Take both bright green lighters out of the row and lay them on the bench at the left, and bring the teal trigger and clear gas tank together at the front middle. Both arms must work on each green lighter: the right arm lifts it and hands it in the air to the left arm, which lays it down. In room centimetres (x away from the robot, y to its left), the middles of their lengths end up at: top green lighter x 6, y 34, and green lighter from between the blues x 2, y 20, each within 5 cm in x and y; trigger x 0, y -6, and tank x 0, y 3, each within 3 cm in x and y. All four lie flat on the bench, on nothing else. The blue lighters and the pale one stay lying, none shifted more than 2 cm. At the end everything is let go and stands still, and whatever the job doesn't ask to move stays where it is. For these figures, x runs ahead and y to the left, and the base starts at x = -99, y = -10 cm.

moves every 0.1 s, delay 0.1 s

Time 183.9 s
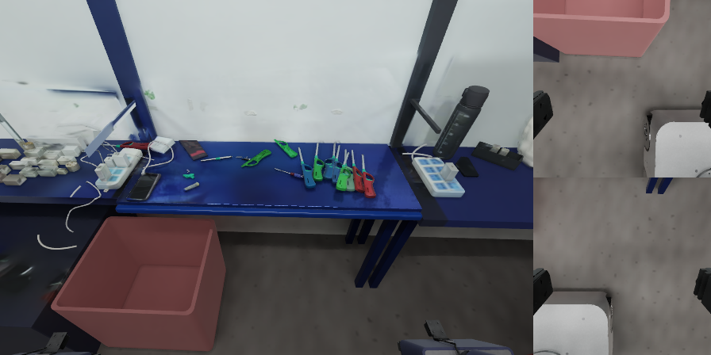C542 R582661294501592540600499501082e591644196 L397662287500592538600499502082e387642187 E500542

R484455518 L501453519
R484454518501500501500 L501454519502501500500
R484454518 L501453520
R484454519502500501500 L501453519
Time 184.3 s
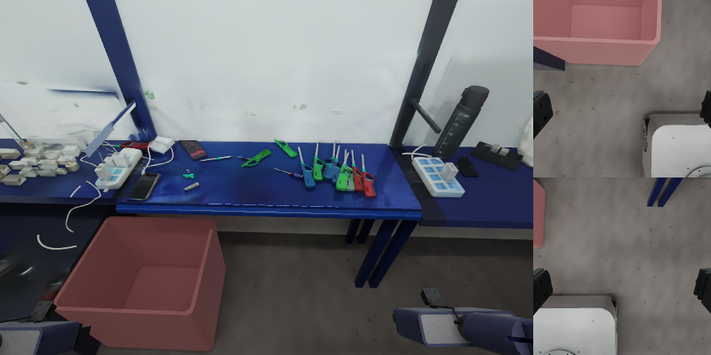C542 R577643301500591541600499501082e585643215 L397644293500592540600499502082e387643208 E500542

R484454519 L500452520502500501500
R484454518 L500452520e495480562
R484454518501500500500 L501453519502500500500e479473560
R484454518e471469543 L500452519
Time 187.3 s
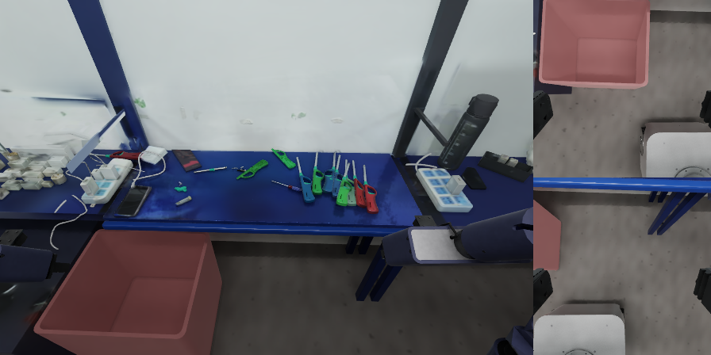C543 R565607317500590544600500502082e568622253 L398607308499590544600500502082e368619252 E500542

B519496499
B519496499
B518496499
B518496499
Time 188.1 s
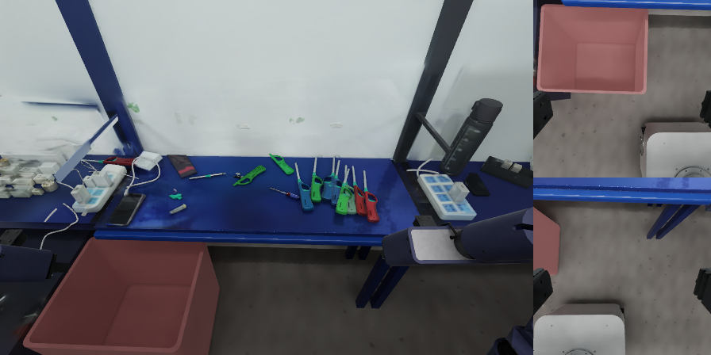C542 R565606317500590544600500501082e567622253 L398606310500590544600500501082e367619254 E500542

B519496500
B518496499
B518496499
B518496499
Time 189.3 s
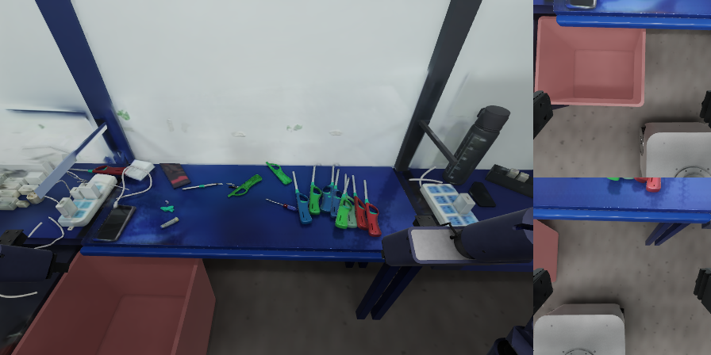C542 R567606312501590544600500500082e569621249 L400606307500590544600500500082e369618252 E500542

B519496499
B519496499
B519496499
B519496499
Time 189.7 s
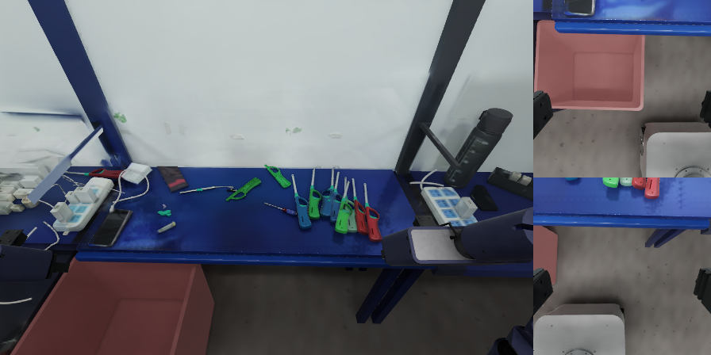C542 R564605318500590544600500501082e567621255 L397606310499590544600500501082e367618255 E500542

B519496499
B518496499
B518496499
B518496499
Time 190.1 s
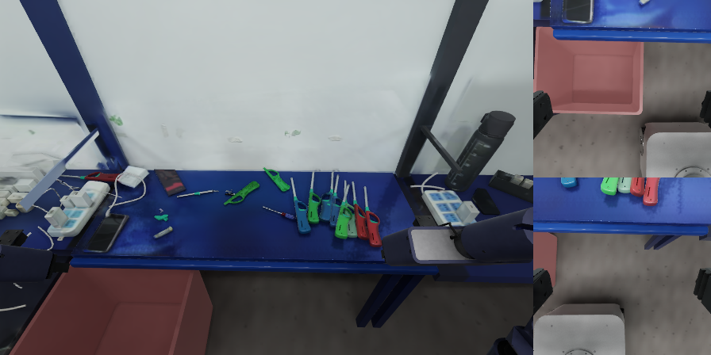C542 R561610313500590544600500500082e563626249 L394610306500590544600500501082e363622251 E500542

B519496500
B519496500
B519496499
B519497499
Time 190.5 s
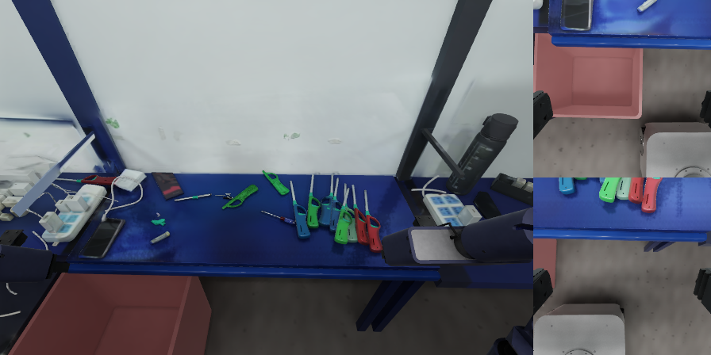C543 R563608313501590544600500499082e565624250 L396609309500590544600500499082e365621254 E500542

B518497499
B518497499
B518496499
B519496499
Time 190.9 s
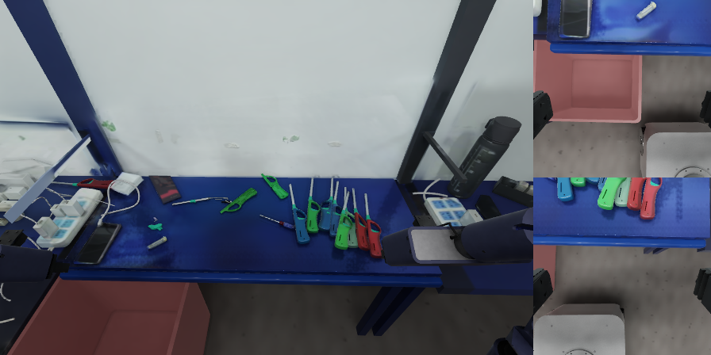C542 R565606314501590544600500500082e566621251 L397606308500590544600500500082e366618253 E500542

B519496499
B519496499
B519496499
B519496499
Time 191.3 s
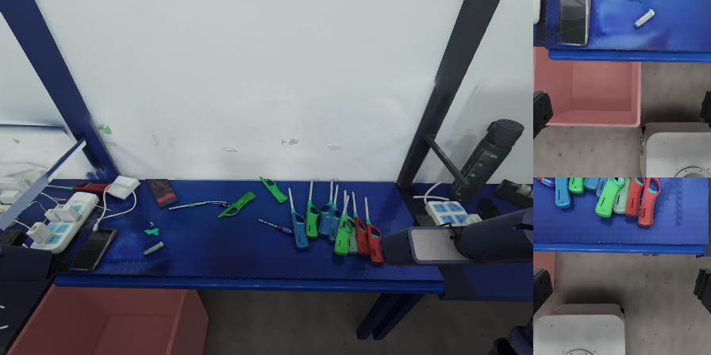C542 R566606314500590544600500500082e567621251 L398606308500590544600500500082e367618253 E500542

B519496499
B519496500
B518496500
B518496499
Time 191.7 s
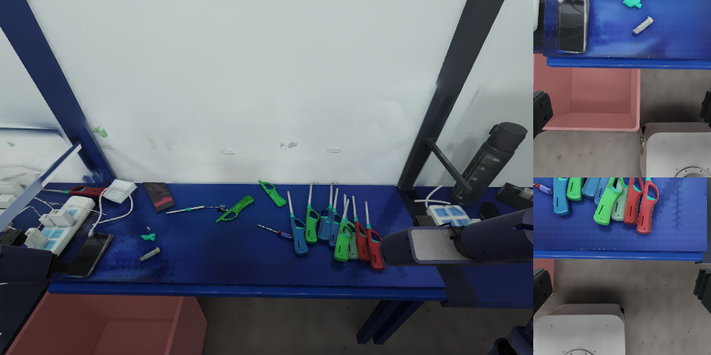C542 R564608314501590544600500499082e565623251 L396608309500590544600500500082e365620254 E500542

B518496499
B518496499
B519496499
B519497499
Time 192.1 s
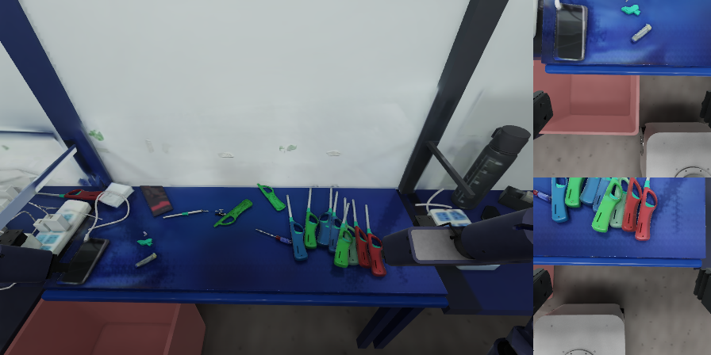C542 R565608314500590544600500500082e567624251 L397608308500590544600500501082e367621253 E500542

B519497499
B519497499
B519496499
B519496499
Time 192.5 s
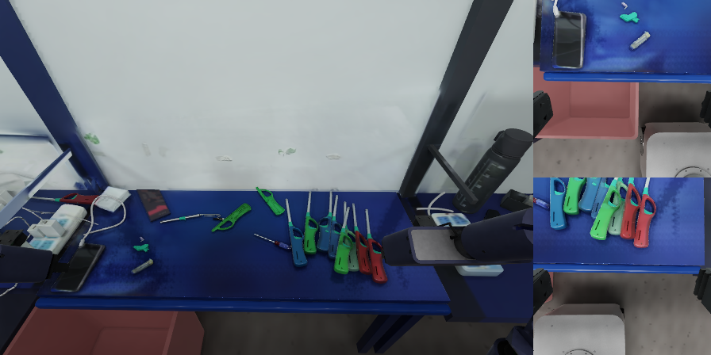C542 R565605313500590544600500500082e567620250 L397605306500590544600500501082e367617251 E500542

B518496500
B518496499
B518496499
B519496499
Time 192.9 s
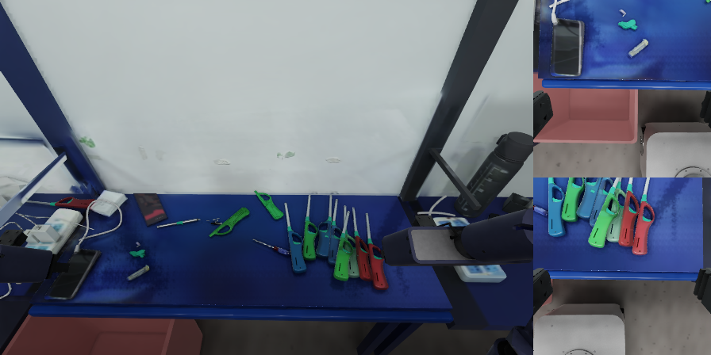C542 R565608315501590544600500500082e567624252 L398609309500590544600500500082e367621254 E500542

B519496499
B519496499
B519496499
B518496499
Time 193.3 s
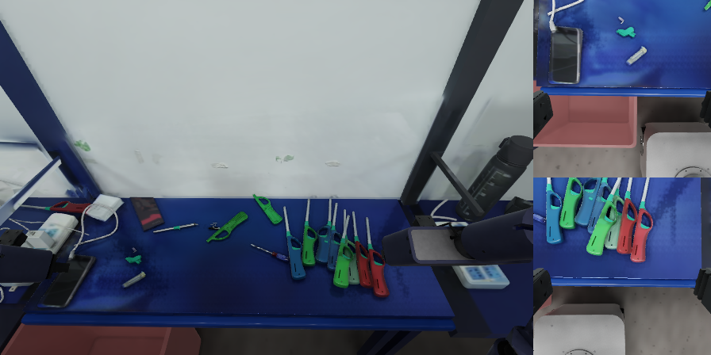C542 R564606313501590544600500499082e565622250 L396607309500590544600500500082e365619254 E500542

B518496499
B518496500
B519496500
B519497499
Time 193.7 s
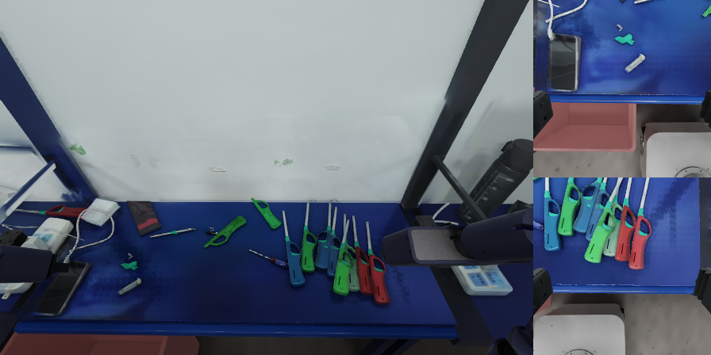C542 R565607312500590544600500500082e567623249 L398608306500590544600500501082e367620251 E500542

B519497499
B519496499
B519496499
B519496499
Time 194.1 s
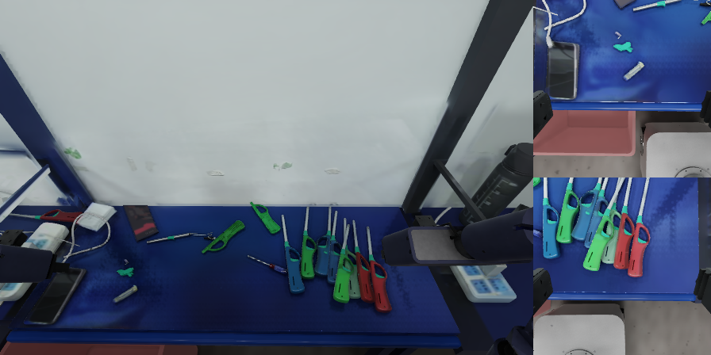C542 R565607314501590544600500499082e566623251 L397608309500590544600500500082e366620255 E500542

B519496499
B518496499
B513497500
B508498500
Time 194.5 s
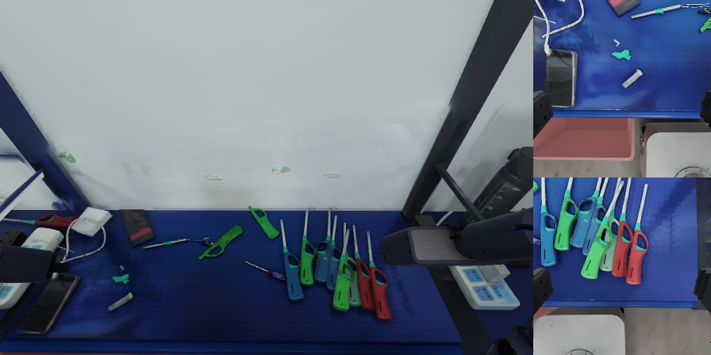C541 R561606310501590544600500498082e562621247 L394606308501590544600500498082e362618253 E500542

hold
hold
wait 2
L502504502499502500500e500500500
L506512506496507503500e498500499
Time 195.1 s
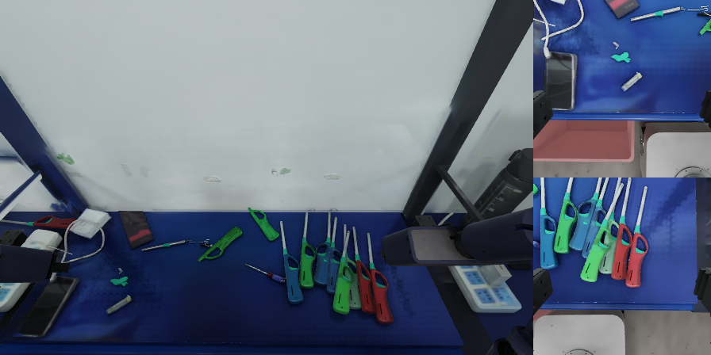C543 R564607314500590544600500500082e566623251 L397607308500590544600500500082e366619252 E500542

L510524511493513506500e496500497
L512536515491518507500e494500495
L513547515488521507500e492500493
L512556514487523507500e491499493
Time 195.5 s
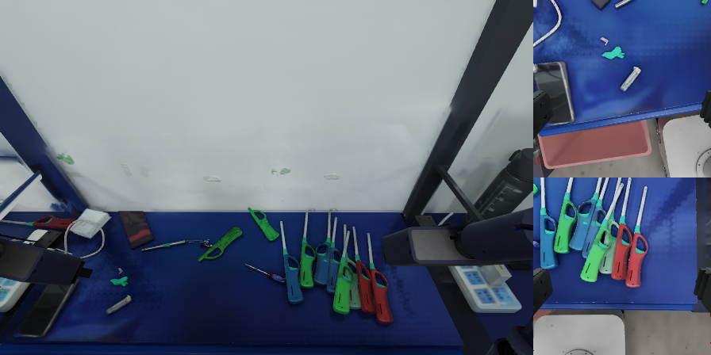C543 R564607314500590544600500500082e566623251 L402620313501594533597507477082e364619251 E500542

L509563511487524506500e491500492
L505566506486523505500e491500492
L500566502487521504500e491499493
L496561499489518502500e492499493
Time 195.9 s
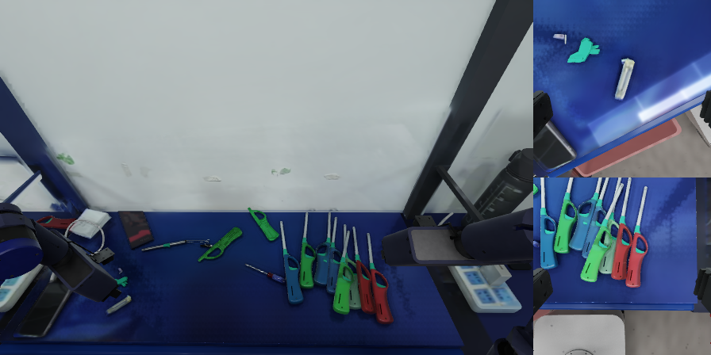C543 R564607314500590544600500500082e566623251 L405647318501599514581507442082e361619248 E500542

L493552496491514501500e493500494
L493540495493510501500e495500496
L495524496496505501500e498500498
L498509499e499500499
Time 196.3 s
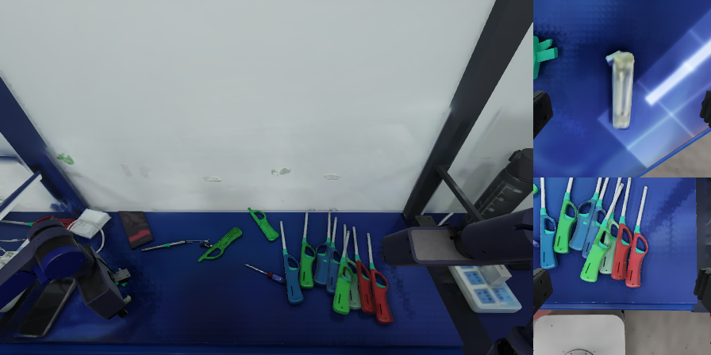C543 R564607314500590544600500500082e566623251 L403668316500600501567500426082e358619246 E500542

hold
hold
hold
hold
L499500498499501500460
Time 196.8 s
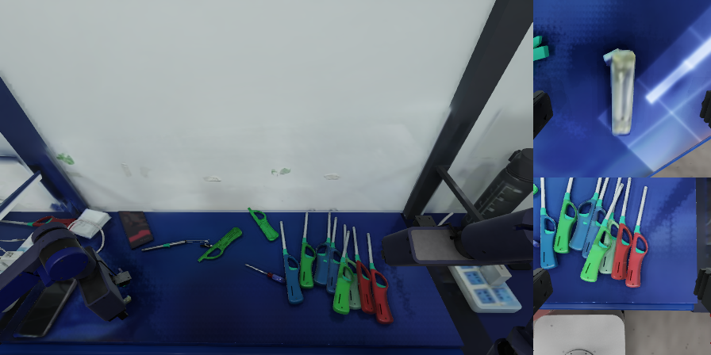C543 R564607314500590544600500500082e566623251 L403668316500600501567500426082e358619245 E500542

L497500497499501500460
L498503498500500500473
L499506499500500500489
L500506499500500500495
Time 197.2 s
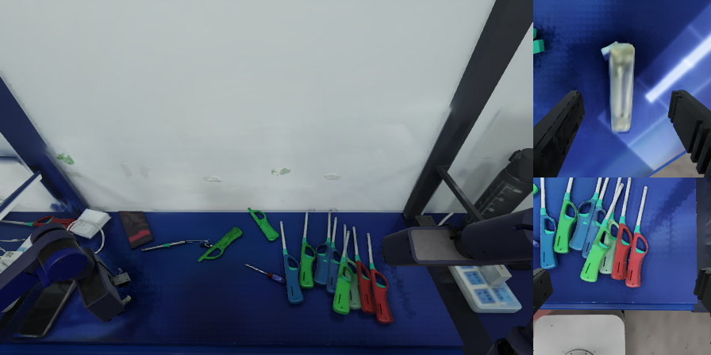C543 R564607314500590544600500500082e566623251 L402669316500600500567500425045e357619245 E500542

L500505499
L500505500
L500504500
L500504500
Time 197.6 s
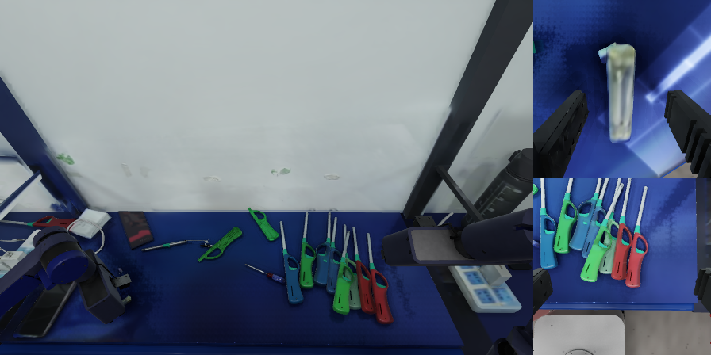C543 R564607314500590544600500500082e566623251 L402671316501600500567500425042e357619244 E500542

L500504500
L500504500
L500503499
L500503499
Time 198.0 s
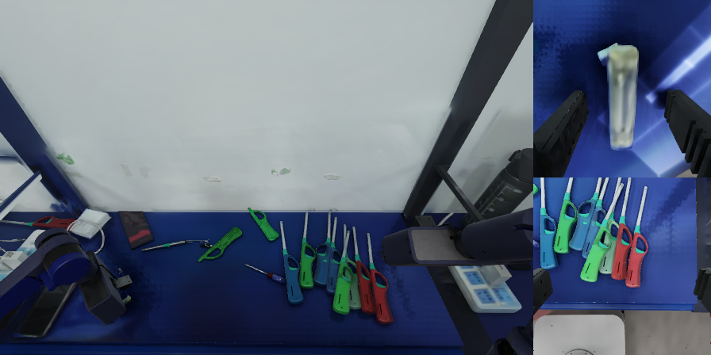C543 R564607314500590544600500500082e566623251 L402672316500600500567500425042e357620244 E500542

L500503500
L500503500
L500502500
L500502500
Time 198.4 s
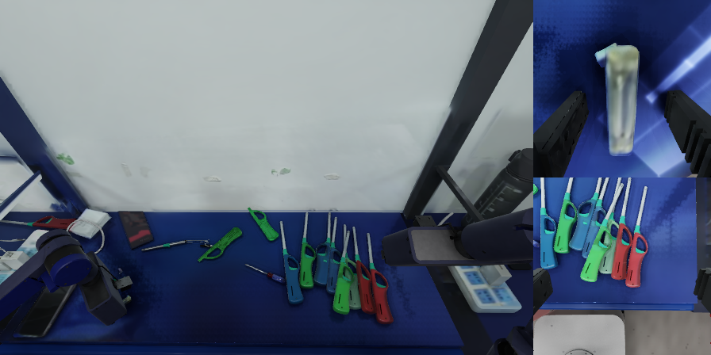C543 R564607314500590544600500500082e566623251 L402673316500600500567500425042e357620244 E500542

L500503500
L500503500
L500500500
L500500500
L501499501
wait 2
L500500500500500500460
L500499500500500500460
L500499500500500500472
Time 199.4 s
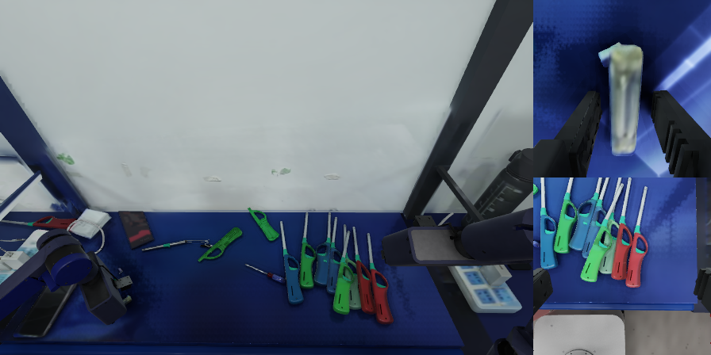C543 R564607315500590544600500500082e566623251 L402673316500600500567500426020e357620244 E500542

L500500500500500500487
L500491500500500500487
L500482500500500500487
L510472500
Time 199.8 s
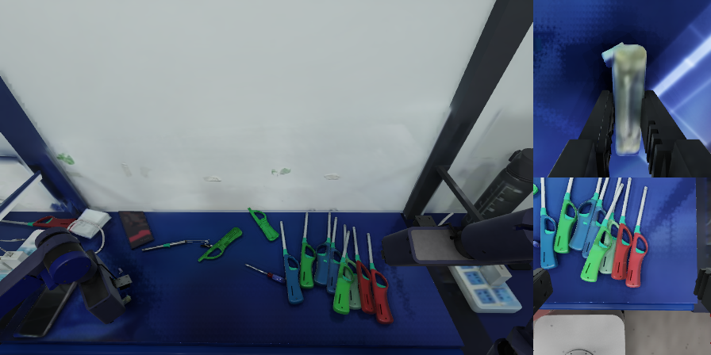C543 R564607315500590544600500500082e566623251 L402671316500600500566500425013e358619245 E500542

L520465499
L523462500
L523462500
L514479501
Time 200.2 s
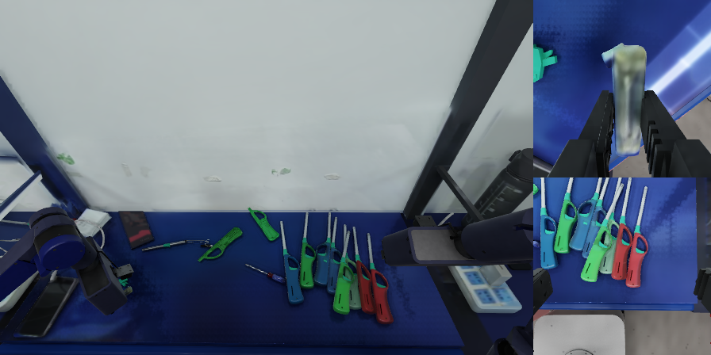C543 R564607314500590544600500500082e566623251 L409656315500600500567500426013e361617251 E500542

L504495501
hold
hold
hold
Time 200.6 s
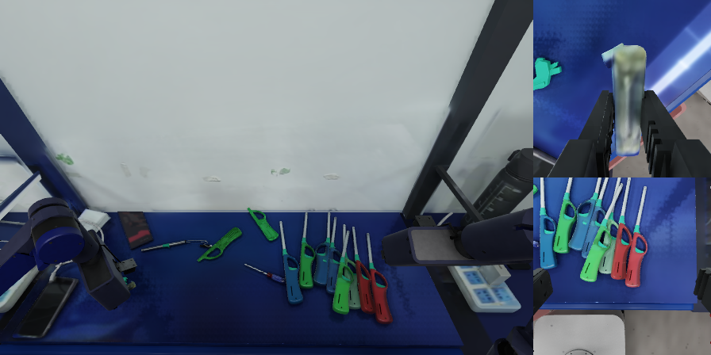C543 R564607314500590544600500500082e566623251 L412652316500600500566500425013e364616255 E500542

L513506501500505500490e505501503
L544520502499518499490e520500512
L576533501499531499490e536499520
L589537498500537500490e545497524
L580532495501534500490e542495521
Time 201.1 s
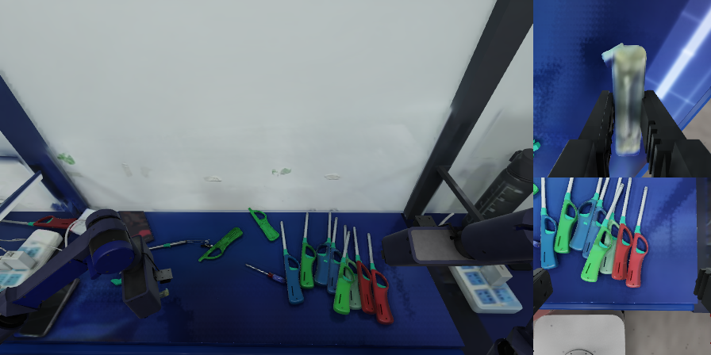C543 R564607314500590544600500500082e566623251 L435662316500600499537499407013e373616260 E500542

L551520495501522500490e528496513
L519507497500508500490e512499505
L503501499
hold
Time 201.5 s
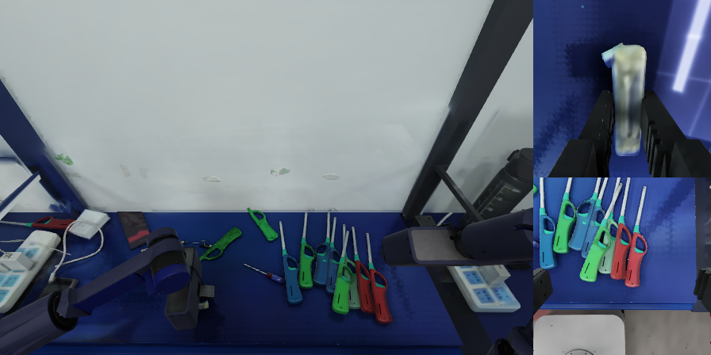C543 R564607314500590544600500500082e566623251 L453669315501600500511500401013e384614265 E500542

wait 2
L500502500
L500503500
L500503500
L500503501
L500503500
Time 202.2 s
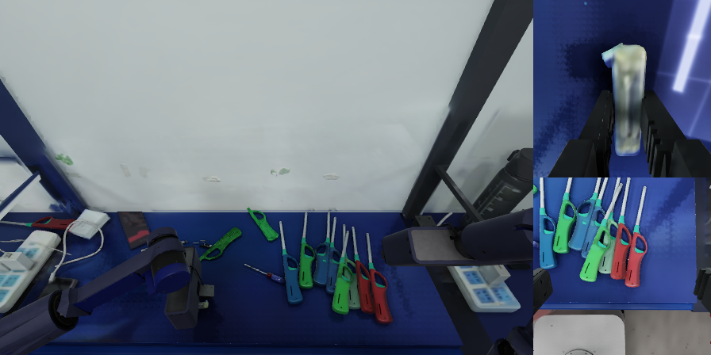C543 R564607314500590544600500500082e566623251 L453670315501600500511500401013e384614265 E500542

L501503500
L501503500
L500503500
L500503500501500501490
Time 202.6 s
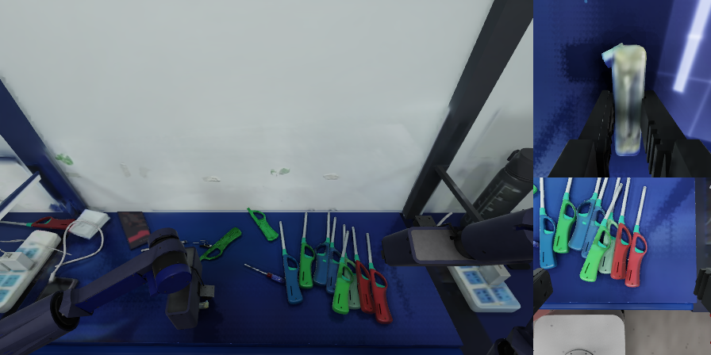C543 R564607314500590544600500500082e566623251 L453671315500600500512500401013e384615265 E500542

L500503500
L500503500
L500502500
L500502499
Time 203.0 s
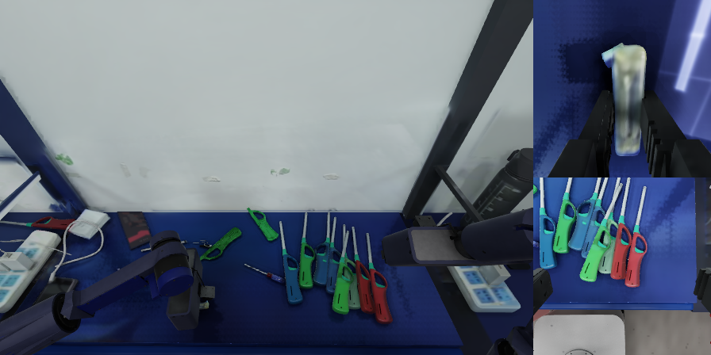C543 R564607314500590544600500500082e566623251 L453672315500600501511501401013e384615264 E500542

hold
hold
hold
hold
L500501500500500500529
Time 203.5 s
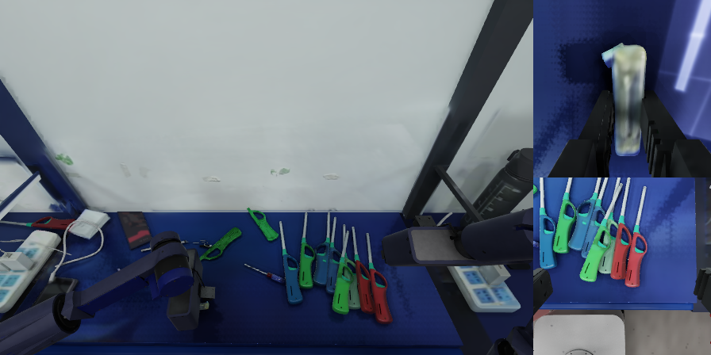C543 R564607314500590544600500500082e566623251 L453672315500600501511501401013e384615264 E500542

L500500500500500500529
L500500500500500500520
hold
hold
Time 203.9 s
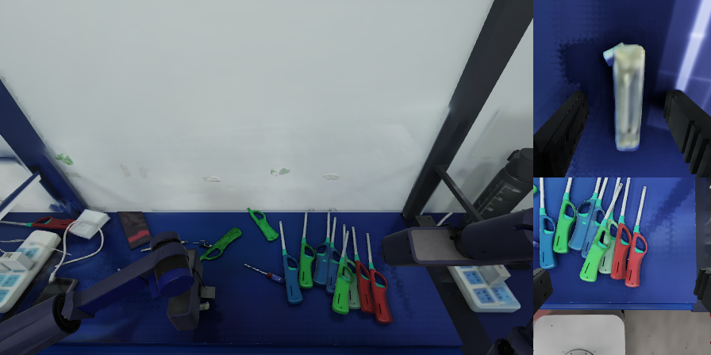C543 R564607314500590544600500500082e566623251 L453672315500600501511501401041e384615264 E500542

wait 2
L500492500
L500483500
L489469500
L477459499
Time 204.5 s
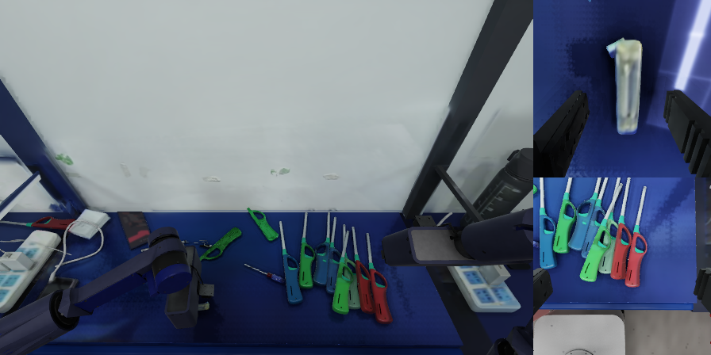C543 R564607314500590544600500500082e566623251 L452667315499600500511501401041e383614265 E500542

L473457500
L474457500
L485476500
L496495501
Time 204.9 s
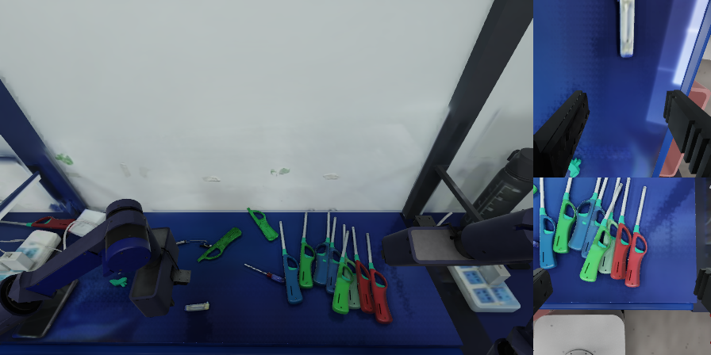C543 R564607314500590544600500500082e566623251 L442649315500600501511501401041e377609268 E500542

hold
hold
L489507506499499500500e492500497
L458523521498496499500e473499490
L422538534498493499500e453497481
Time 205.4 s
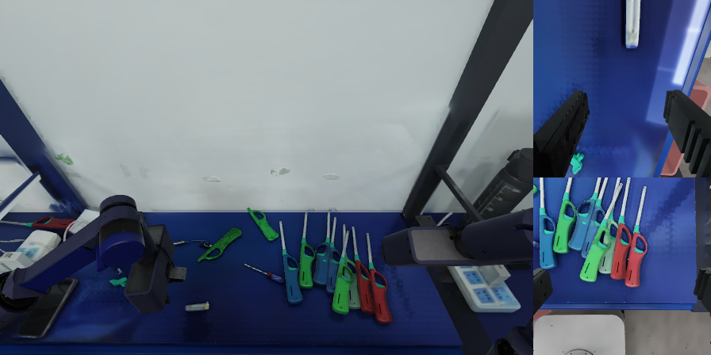C543 R564607314500590544600500500082e566623251 L435653319501600500513500401041e370608265 E500542

L397542536499491500500e445493475
L397535529501491501500e450492474
L427522516501494501500e468494481
L469509505e487497492
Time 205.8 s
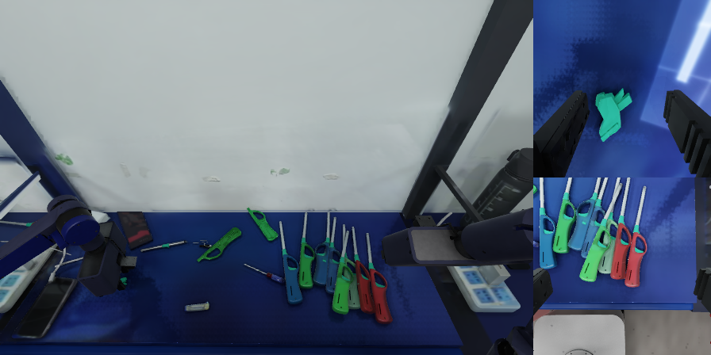C543 R564607315500590544600500500082e566623251 L398667331500600500523500403041e354606258 E500542

L495502500
hold
hold
hold
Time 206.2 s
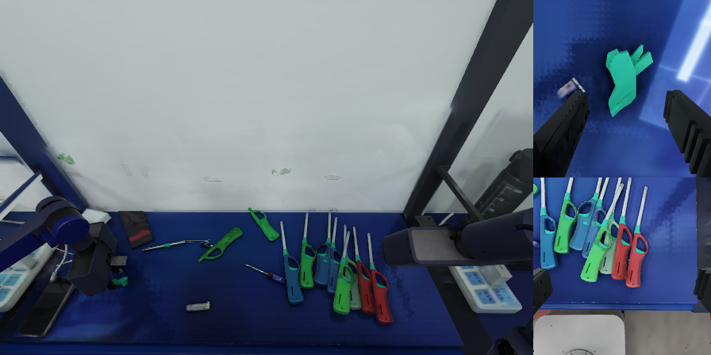C543 R564607314500590544600500500082e566623251 L394668332500600500524500403041e352605256 E500542

hold
L500503500500500500490
L500505500500499500490
L501506500500499500495
L500506500
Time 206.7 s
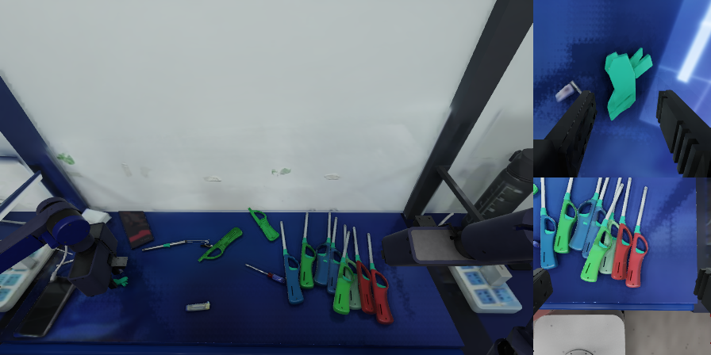C543 R564607314500590544600500500082e566623251 L394669332500600500525500403033e352605256 E500542

L500505499
L500504499
L500504500
L500504500
